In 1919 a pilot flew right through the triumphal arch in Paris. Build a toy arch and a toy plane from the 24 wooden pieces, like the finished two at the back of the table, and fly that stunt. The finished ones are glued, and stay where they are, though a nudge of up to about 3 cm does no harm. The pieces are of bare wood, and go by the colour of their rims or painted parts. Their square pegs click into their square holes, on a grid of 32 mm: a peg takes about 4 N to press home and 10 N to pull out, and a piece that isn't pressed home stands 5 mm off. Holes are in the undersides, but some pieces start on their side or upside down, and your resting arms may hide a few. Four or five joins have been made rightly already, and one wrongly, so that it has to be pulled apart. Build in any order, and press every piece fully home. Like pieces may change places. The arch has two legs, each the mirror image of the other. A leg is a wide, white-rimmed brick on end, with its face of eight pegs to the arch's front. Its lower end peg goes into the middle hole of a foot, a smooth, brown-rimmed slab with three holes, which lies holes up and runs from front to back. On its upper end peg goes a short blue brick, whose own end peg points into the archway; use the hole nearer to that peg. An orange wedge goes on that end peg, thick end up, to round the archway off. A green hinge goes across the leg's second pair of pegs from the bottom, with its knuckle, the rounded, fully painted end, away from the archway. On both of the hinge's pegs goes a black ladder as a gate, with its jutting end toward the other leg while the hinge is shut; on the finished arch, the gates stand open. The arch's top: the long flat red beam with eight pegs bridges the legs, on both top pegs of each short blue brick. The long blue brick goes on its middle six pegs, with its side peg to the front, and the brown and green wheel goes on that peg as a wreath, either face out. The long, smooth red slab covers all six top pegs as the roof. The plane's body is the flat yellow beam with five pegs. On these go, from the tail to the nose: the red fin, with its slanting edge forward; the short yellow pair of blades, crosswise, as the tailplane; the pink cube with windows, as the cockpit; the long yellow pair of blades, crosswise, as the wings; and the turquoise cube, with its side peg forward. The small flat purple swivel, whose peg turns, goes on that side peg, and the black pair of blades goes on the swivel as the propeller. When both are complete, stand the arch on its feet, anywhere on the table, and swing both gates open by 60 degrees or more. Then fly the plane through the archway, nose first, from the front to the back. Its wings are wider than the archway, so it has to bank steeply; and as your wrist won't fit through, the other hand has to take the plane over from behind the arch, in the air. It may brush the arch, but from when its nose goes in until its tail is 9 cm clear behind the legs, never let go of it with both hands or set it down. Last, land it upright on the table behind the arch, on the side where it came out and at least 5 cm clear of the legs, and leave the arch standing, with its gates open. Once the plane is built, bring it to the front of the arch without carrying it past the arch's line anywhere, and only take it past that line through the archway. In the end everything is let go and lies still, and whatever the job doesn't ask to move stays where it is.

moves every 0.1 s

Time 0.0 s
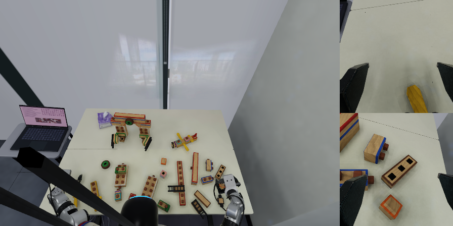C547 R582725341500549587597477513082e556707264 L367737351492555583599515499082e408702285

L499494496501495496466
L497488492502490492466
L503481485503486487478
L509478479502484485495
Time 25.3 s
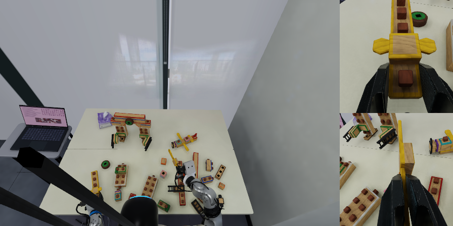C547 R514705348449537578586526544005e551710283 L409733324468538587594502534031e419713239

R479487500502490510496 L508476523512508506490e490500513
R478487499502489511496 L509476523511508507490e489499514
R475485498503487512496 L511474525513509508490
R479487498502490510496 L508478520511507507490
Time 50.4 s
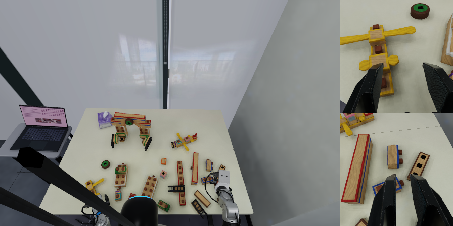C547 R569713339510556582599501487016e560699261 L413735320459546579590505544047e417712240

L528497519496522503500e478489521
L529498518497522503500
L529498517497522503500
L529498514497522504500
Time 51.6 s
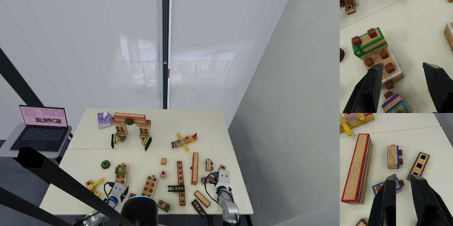C547 R569713339510556582599501487016e560699261 L444729334519550584591524465047e404702264

L522498499495520508500
L519500498494520509500
L516501497494519510500
L510502497492518512500
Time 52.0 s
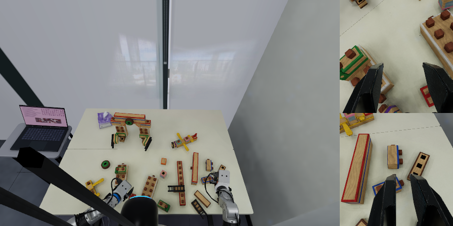C547 R569713339510556582599501487016e560699261 L452727333534557575576530442047e403698271

L506503498491517513500
L501502498489515514500
L498502497488513514500
L494499497487512514500
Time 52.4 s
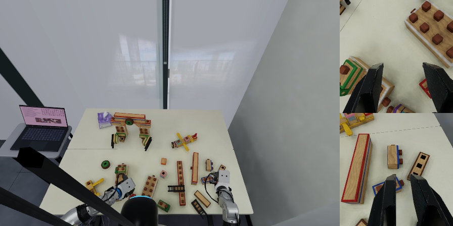C547 R569713339510556582599501487016e560699261 L455727332540571559554534423047e403692281

L492497496485511514500
L492492495484510513500
L492489495484509512500
L497487493483510511500
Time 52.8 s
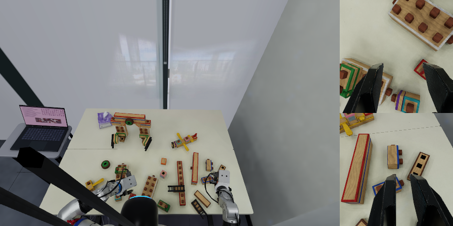C547 R569713339510556582599501487016e560699261 L455723330536585538535526410047e406685289

L501486493483511510500
L505489493485512510500
L505494493487512511500
L504500495490513512500
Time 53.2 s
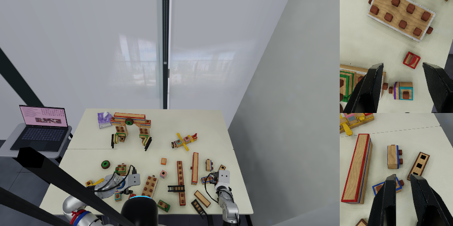C547 R569713339510556582599501487016e560699261 L458720326530594517516513402047e411678296

L503504497493514513500
L499509499495515514500
L497512500497515514500
L494517500498515514500
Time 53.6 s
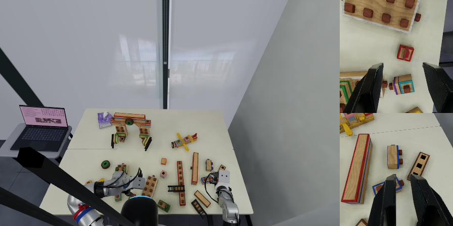C547 R569713339510556582599501487016e560699261 L458724323516599504494505400047e415675301

L493519499498515513500
L495511502500510508500
L496509504501506505500
L497508505502504503500
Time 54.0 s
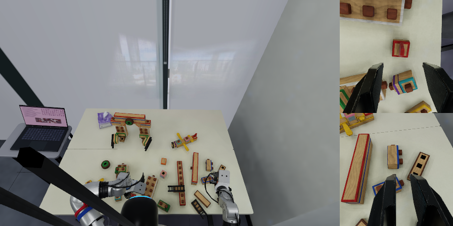C547 R569713339510556582599501487016e560699261 L456730322506600500482501402047e417675302

L497510505502504503500
L497508505502503502500
L499506505502503502500
L499504505502502502500
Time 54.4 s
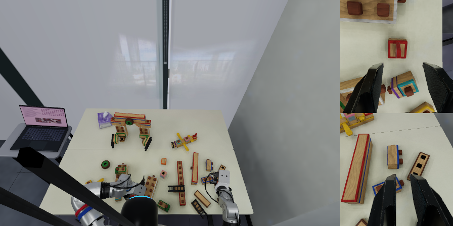C547 R569713339510556582599501487016e560699261 L454734320502600498476498403047e417676303

L499503506
L499503506502501501500
L499503506502502501500
L500501507
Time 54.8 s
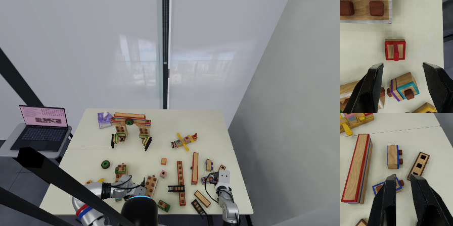C547 R569713339510556582599501487016e560699261 L453737320500600496473497404047e418677304

L500498507
L501496508503499499500
L502496508503499499500
L502496508503498499500
